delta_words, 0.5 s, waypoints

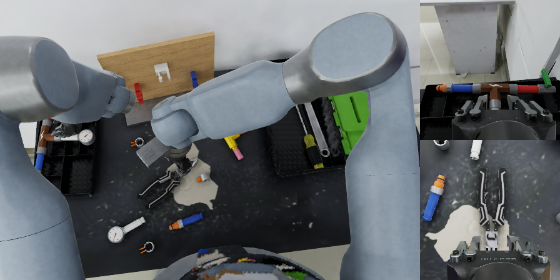R -93 879 232, -8 100 -6, -65 -1 76, 43. L -438 831 335, -71 70 0, 0 0 100, 36. Camera 940, 0 94 34, 100 0 0

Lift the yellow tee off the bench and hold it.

R right 76 up 4 away 65 tipaway 1 cw 5 tipright 2 open 1 L right 0 open 1
